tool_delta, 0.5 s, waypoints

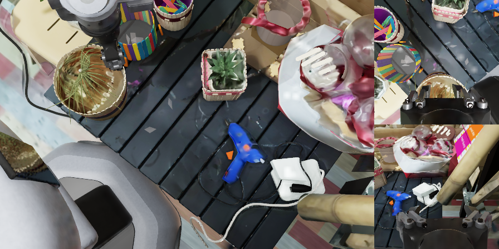R 182 917 -94, 47 62 63, 81 0 -59, 90. L -142 899 312, 0 100 -5, 22 -5 -97, 45. Camera 1115, 0 98 19, 100 0 0

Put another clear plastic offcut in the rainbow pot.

L583553672505501492501
